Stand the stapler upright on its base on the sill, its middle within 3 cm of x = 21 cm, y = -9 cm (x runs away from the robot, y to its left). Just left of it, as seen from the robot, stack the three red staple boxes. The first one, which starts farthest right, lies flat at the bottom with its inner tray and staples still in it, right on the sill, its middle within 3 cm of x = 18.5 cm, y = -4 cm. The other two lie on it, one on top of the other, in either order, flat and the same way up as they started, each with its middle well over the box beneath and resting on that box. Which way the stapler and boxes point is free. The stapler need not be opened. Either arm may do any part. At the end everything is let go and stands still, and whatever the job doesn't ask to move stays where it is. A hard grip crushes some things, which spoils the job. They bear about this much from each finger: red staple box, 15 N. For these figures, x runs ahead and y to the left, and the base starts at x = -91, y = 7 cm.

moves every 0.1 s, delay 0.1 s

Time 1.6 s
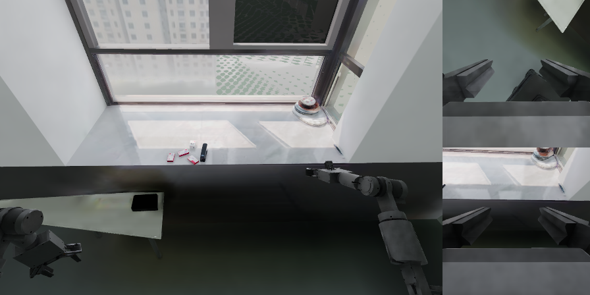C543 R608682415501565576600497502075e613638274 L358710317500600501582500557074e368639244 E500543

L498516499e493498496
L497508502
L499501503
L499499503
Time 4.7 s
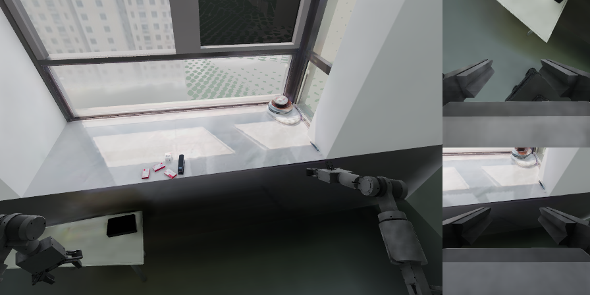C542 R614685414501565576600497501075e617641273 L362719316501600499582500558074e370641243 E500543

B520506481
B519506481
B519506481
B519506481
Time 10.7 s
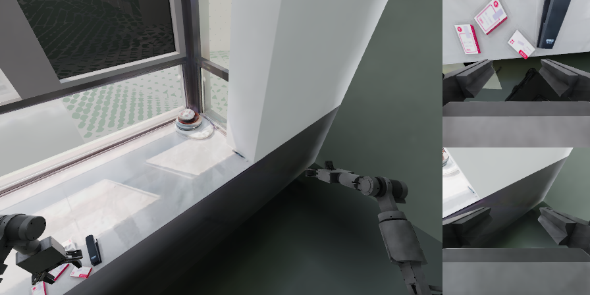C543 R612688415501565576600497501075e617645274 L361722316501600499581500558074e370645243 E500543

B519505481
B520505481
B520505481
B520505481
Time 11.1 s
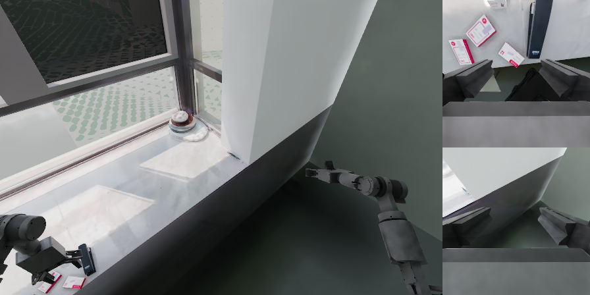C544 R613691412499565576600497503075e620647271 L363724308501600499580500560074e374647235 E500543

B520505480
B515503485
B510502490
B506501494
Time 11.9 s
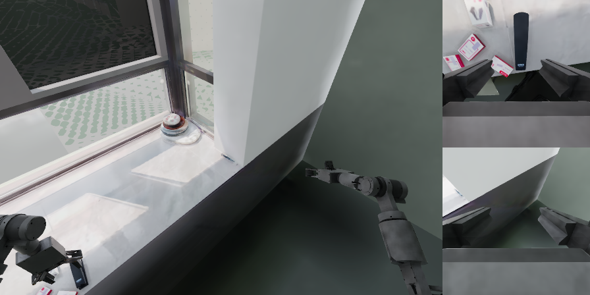C543 R609689410500565576600497502075e614645270 L358723310501600499581500559074e367645237 E500543

hold
L499505503499499500500
L499511507
L499523513500498500480
L499533516500498500480
L499537510500499500479
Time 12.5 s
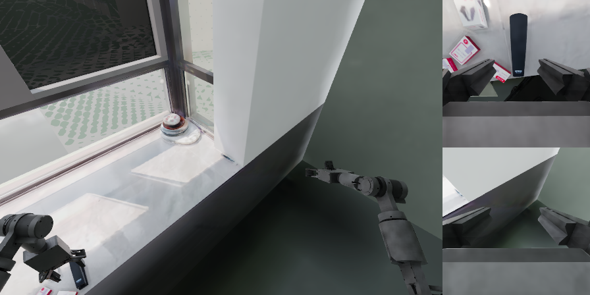C543 R609689410500565576600497502075e614645270 L358730313501600498580500560060e368646240 E500543

L500539504500500500495
L500529501
L500518501
L500508501e494499499
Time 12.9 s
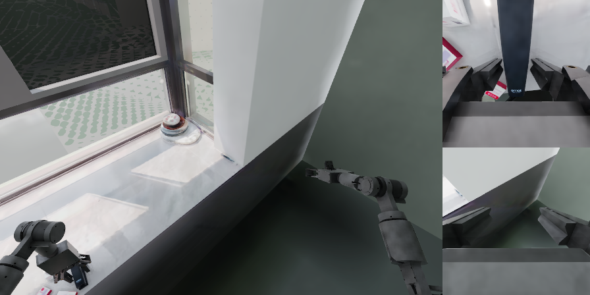C543 R609689410500565576600497502075e614645270 L357744315501600498579501561048e369646243 E500543

L500502500e493498498
L500500500501500500475
L500501499500500500475
L500500500500500500483
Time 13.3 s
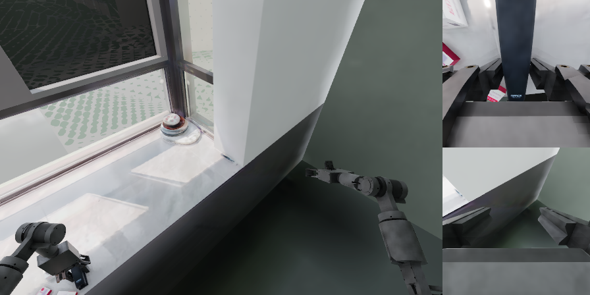C543 R609689410500565576600497502075e614645270 L357745316500600499579500561035e367646243 E500543

L500500500500500500491
L500500500500500500491
L500500500500500500491
L501493501
L501485502
L507477510500497500490
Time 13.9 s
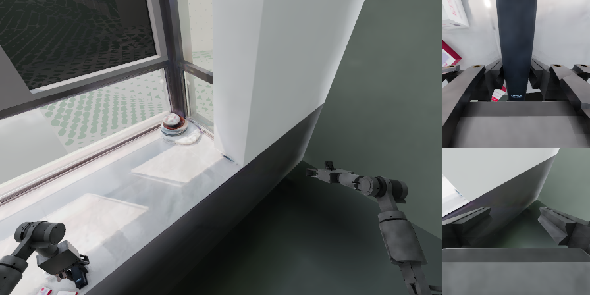C543 R609689410500565576600497502075e614645270 L357744316500600499579500561032e367646243 E500543

L513472519500494500490
L523480535501491500490
L531491545500488500490
L538496555500484500490
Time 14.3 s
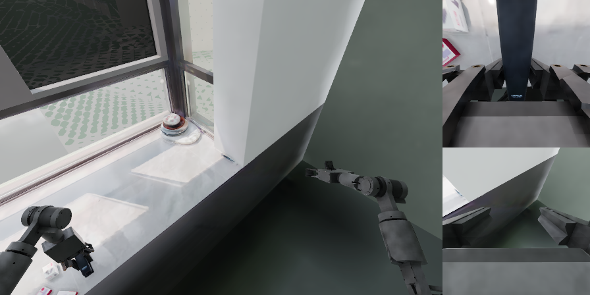C543 R609689410500565576600497502075e614645270 L362735323500600498573501568032e370647249 E500543

L541497560501481500490
L544498562501482500490
L543498562501482500490e524486559
L537503555501486500490e517484553
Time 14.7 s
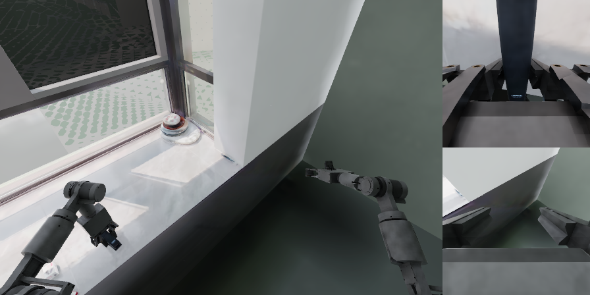C543 R609689410500565576600497502075e614645270 L378734346500600498553502585032e383646272 E500543

L531510547500491500490
L519513528500496500490
L509512515
L501509503
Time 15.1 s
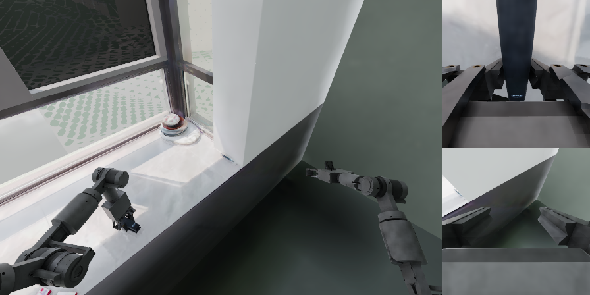C543 R609689410500565576600497502075e614645270 L392738365501600499539501592032e390639291 E500543

L500502501
hold
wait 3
L499505500
L500509500
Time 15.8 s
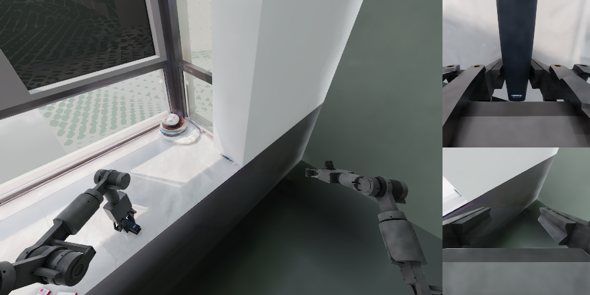C543 R609689410500565576600497502075e614645270 L392741364500600498539501592032e390639292 E500543

L500509500
L500508500
L499504500
L499501500
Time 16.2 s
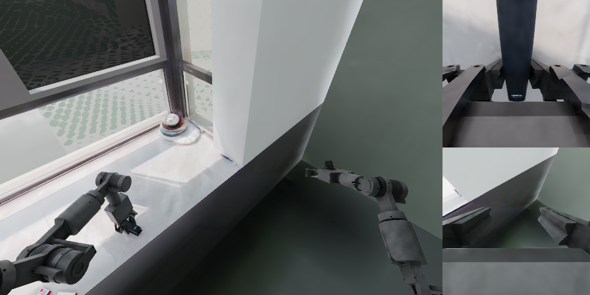C543 R609689410500565576600497502075e614645270 L392744364500600498539501592032e390639292 E500543

L500500500500499500524
L500501500500499500524
L500501500500500500520
L500500500500500500506
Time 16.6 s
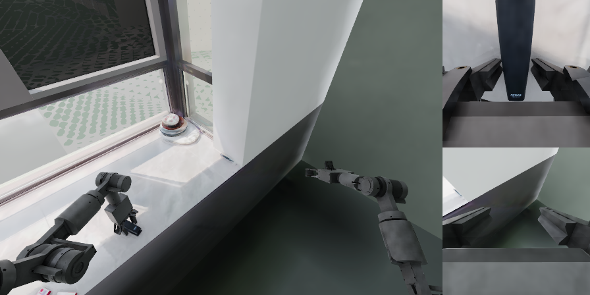C543 R609689410500565576600497502075e614645270 L391744365500600498538501592051e390639293 E500543

hold
hold
L500493500
L500486500
L500469500
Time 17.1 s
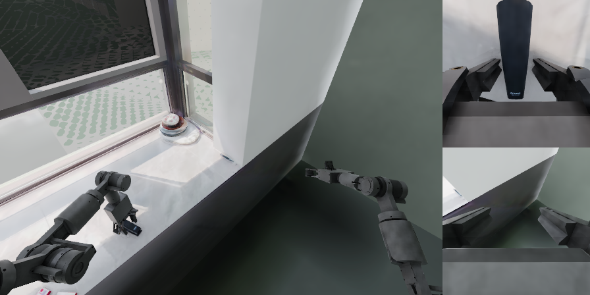C543 R609689410500565576600497502075e614645270 L391742365500600499538501593053e390639292 E500543

L500454499
L497453495
L495457491
L487473476500497500500
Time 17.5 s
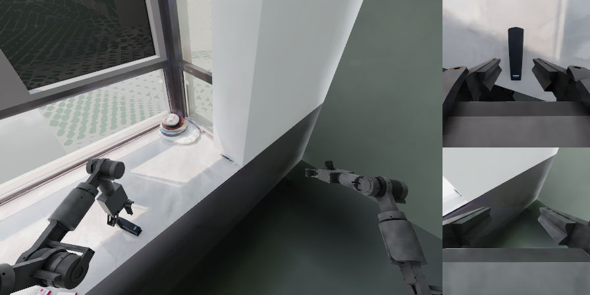C543 R609689410500565576600497502075e614645270 L390724364500600499538501593053e389640289 E500543

L480488464500495500500e483513467
L472498447499494500500e478516454
L466500440499493500500
L464502436499490500500
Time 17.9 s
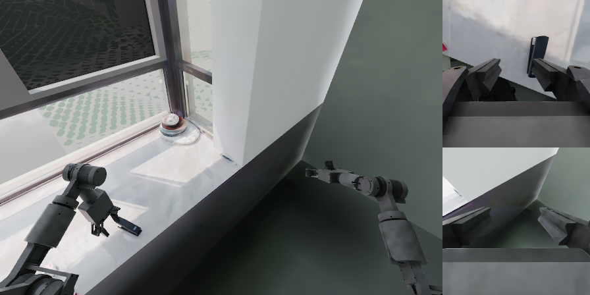C543 R609689410500565576600497502075e614645270 L382718348501600499531500595053e384645275 E500543

L464502436500490500500
L464502436500490500500
L464502436499489500500e481500440
L467503441499491500500e480496444
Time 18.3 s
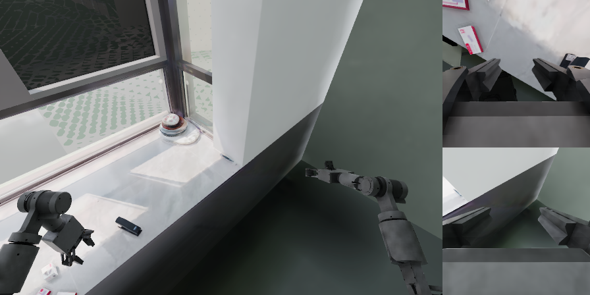C543 R609689410500565576600497502075e614645270 L367719322501600500517500599053e379648251 E500543

L469503445499493501500
L476511455499494501500
L481520464500495500500
L488531477500496500500e491492472
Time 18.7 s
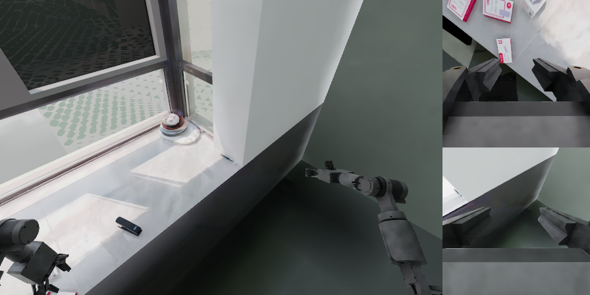C543 R609689410500565576600497502075e614645270 L356722302500600499507501600053e374646232 E500543

L492539484499496500500e490494482
L496530493
L499520498
L500510500
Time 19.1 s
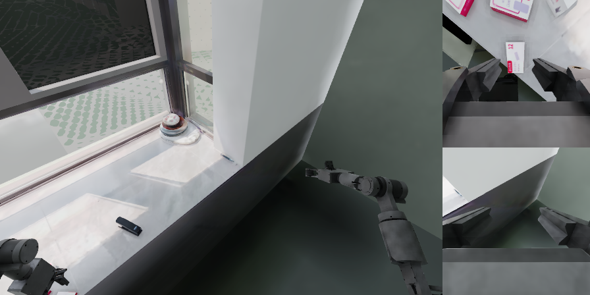C543 R609689410500565576600497502075e614645270 L353734296500600498503502600053e372644225 E500543

L500503500e495498497
Le494498498
hold
hold
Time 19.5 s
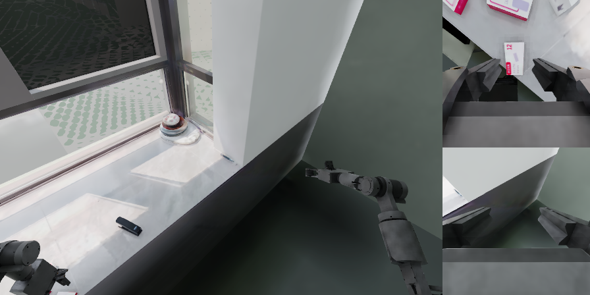C543 R609689410500565576600497502075e614645270 L353736296500600498502502600053e371643225 E500543

hold
L500504499
L499508499
L499515498
L499520497501499500500e493497495
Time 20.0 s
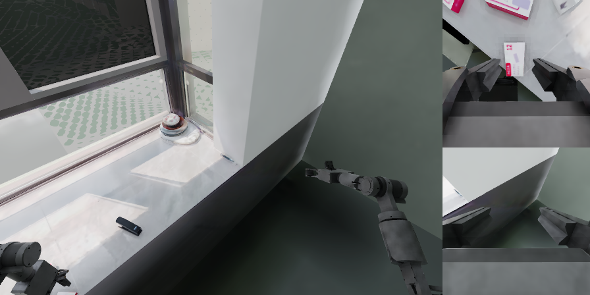C543 R609689410500565576600497502075e614645270 L353739296500600498502502600053e370643225 E500543

L500516498e490497496
L499511498
L500505500500500500489
L500501500500500500489
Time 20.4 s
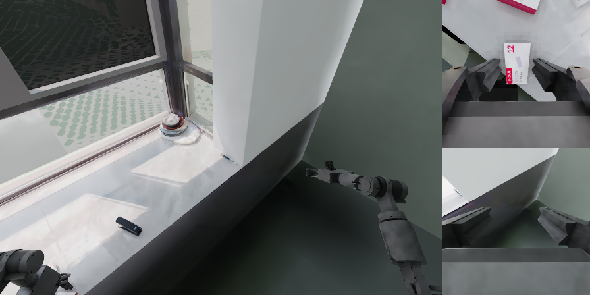C543 R609689410500565576600497502075e614645270 L352745295500600499501501600052e368643224 E500543

L500500500500500500485
L500501500500500500494e489497499
Le487496499
hold
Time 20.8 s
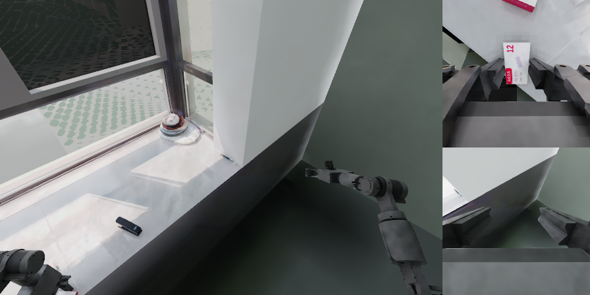C543 R609689410500565576600497502075e614645270 L353745296500600500501500600038e367642224 E500543

L501494500
L501488500
L500476500
L500468499
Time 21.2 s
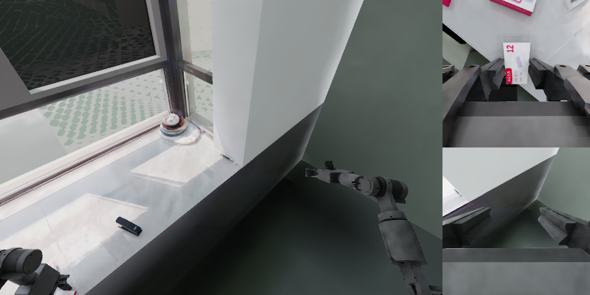C543 R609689410500565576600497502075e614645270 L352741296500600499501501600038e366642223 E500543

L500474500e486495496
L500483500e486495498
L500492499
hold
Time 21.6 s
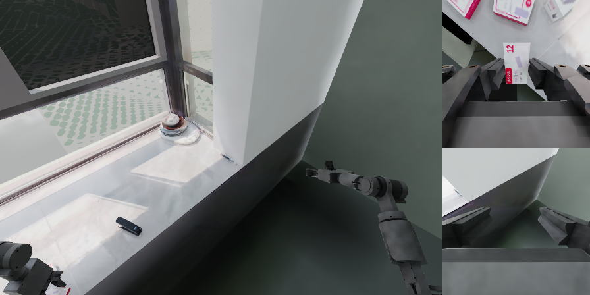C543 R609689410500565576600497502075e614645270 L352731296500600500501500600038e363640222 E500543

hold
hold
hold
hold
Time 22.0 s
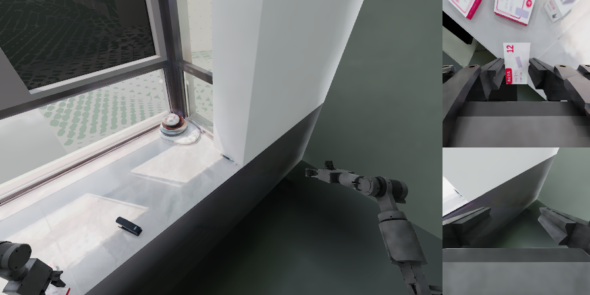C543 R609689410500565576600497502075e614645270 L352731296500600499501501600038e362640222 E500543

hold
hold
hold
L503500506500503500500
L507500511500505500500
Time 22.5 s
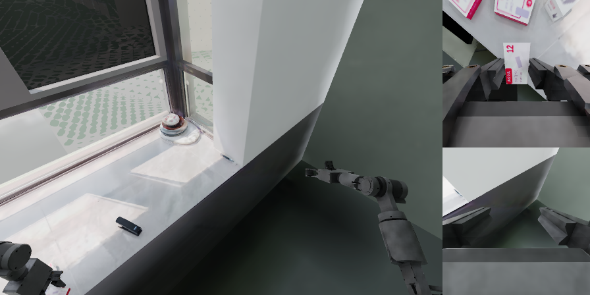C543 R609689410500565576600497502075e614645270 L352731295500600499501501600038e362640222 E500543

L515500525500513500500
L521500536500522500500
L525499545500530500500
L526499547500535500500
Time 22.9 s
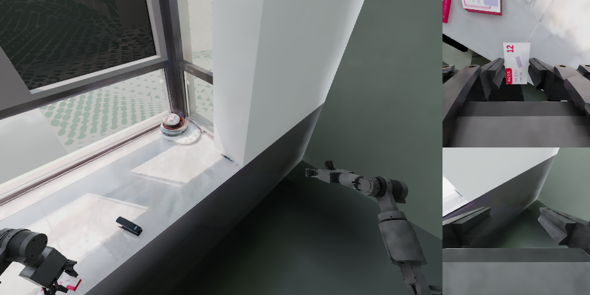C543 R609689410500565576600497502075e614645270 L359731307500600499527501596038e359642233 E500543

L526499547501536500500
L524499544501536500500
L524499544500537500500
L524499544500537500500
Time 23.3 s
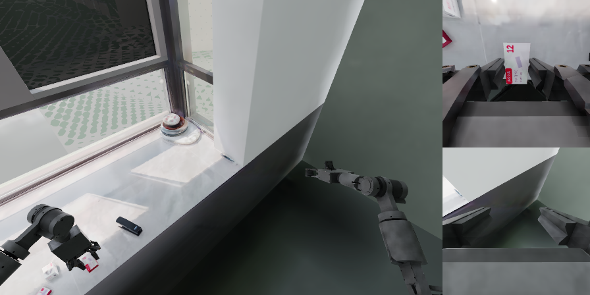C543 R609689410500565576600497502075e614645270 L370732325500600498574501568038e355642253 E500543

L526500546501535500500
L526502548501533500500
L522511540500526500500
L518519532500519500500
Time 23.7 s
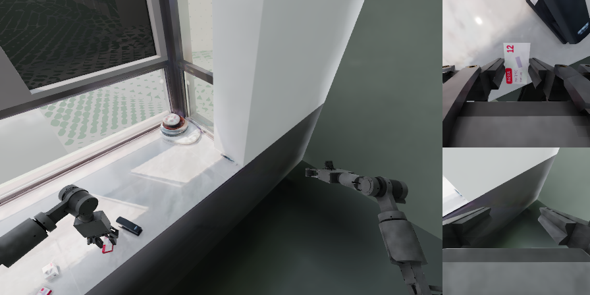C543 R609689410500565576600497502075e614645270 L380733343500600499597501523038e356639273 E500543

L511524518500510500500
L506525509501503500500
L501519502
L501511501
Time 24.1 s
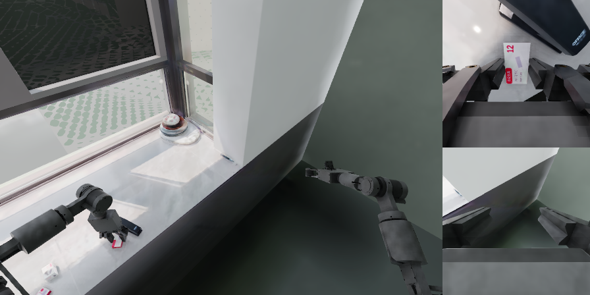C543 R609689410500565576600497502075e614645270 L384743350500600499600500510038e360638281 E500543

L500505501
hold
L500500500500500500517
L500500500500500500517
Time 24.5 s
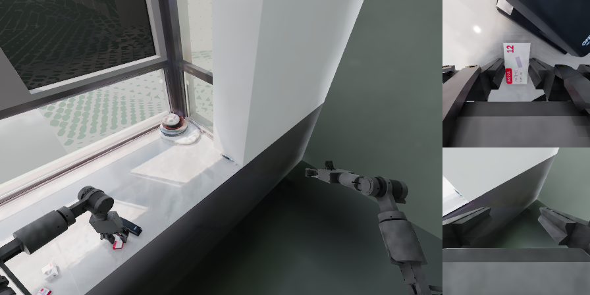C543 R609689410500565576600497502075e614645270 L384745350500600499600500510039e361639281 E500543

L500500500500500500514
hold
hold
hold
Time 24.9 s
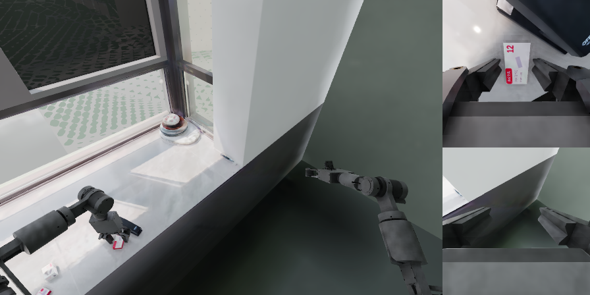C543 R609689410500565576600497502075e614645270 L384745350500600499600500510053e361638281 E500543

L500493500
L500487500
L497475497
L495466494500501500500
L483475484500503500500
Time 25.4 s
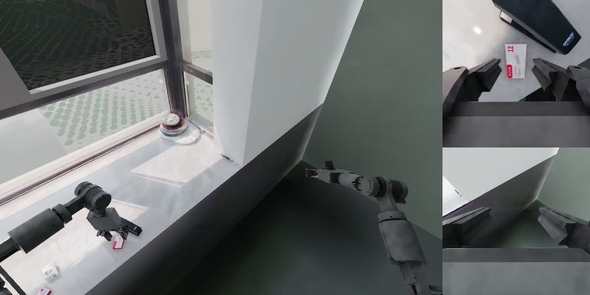C543 R609689410500565576600497502075e614645270 L384737350500600499600500509053e358638279 E500543

L473486474500504500500
L460495461499507500500
L453499454499509500500
L449501450499509501500
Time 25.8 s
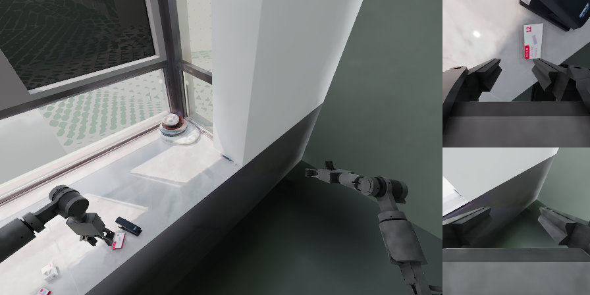C543 R609689410500565576600497502075e614645270 L372731338500600500600500500053e346636268 E500543

L449501450500511501500
L449501450500511500500
L449501450499511500500
L449501450499510500500
